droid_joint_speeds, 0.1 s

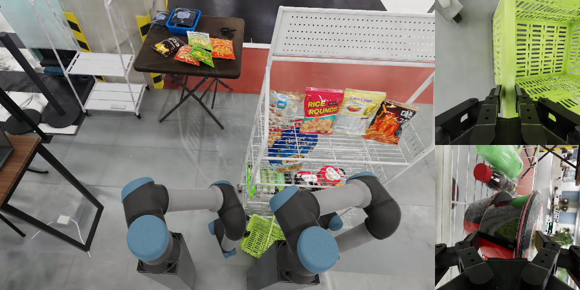R joints -248 18 88 -217 -27 203, 492 -509 481, 89 19 -42, 41 9 91, 71. L joints -244 40 53 -198 -106 -43, 256 -135 189, -15 -35 -93, -36 -85 38, 17. Camera -165 48 1849, 56 2 -83, 6 -100 2

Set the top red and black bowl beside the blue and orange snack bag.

[-0.01, -0.05, 0.07, -0.01, 0.03, -0.01, 0.64, 0.00, 0.00, 0.00, 0.00, 0.00, 0.00, 1.00]
